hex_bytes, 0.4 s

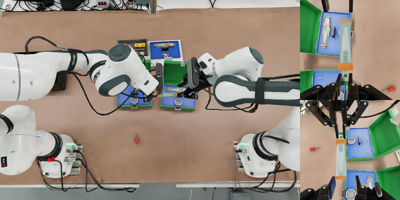R 135 774 335, -57 82 2, 2 -1 100, 42. L -1 795 322, 28 96 0, 1 -1 -100, 16. Camera 1034, -1 94 35, 100 1 0

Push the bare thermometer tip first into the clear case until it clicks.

390A686E75EC68EB7987D3EA5BDA4B8077FC802FFF
